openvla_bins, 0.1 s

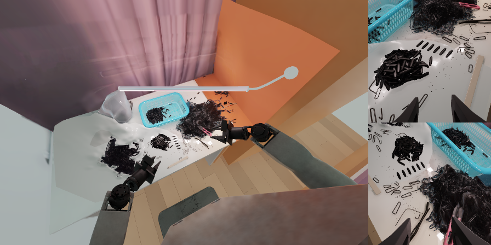R 147 54 660, -80 4 60, 21 -91 35, 42. L -136 188 636, 45 -36 82, 82 53 -21, 34. Base. Head -26 58. Camera 742, 1 -52 -86

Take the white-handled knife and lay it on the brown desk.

130 132 126 128 125 114 119 138 128 130 126 132 146 98 128 128 128 128 128
